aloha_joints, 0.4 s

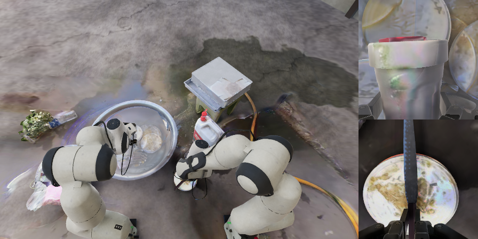R joints 6 10 36 -155 35 160 56, 268 -38 40, -20 21 -96, -74 -68 0, 12. L joints -13 11 10 -147 -8 165 11, 488 317 70, 14 -2 -99, -12 -99 0, 77. Camera -110 9 1282, 55 -2 -84, -4 -100 0
[-0.229, 0.195, 0.180, -2.562, -0.134, 2.875, 0.191, 0.88, 0.111, 0.180, 0.627, -2.703, 0.609, 2.789, 0.981, 0.14]

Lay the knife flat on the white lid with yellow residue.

[-0.223, 0.198, 0.165, -2.546, -0.149, 2.867, 0.200, 0.42, 0.126, 0.190, 0.617, -2.702, 0.588, 2.807, 1.011, 0.01]
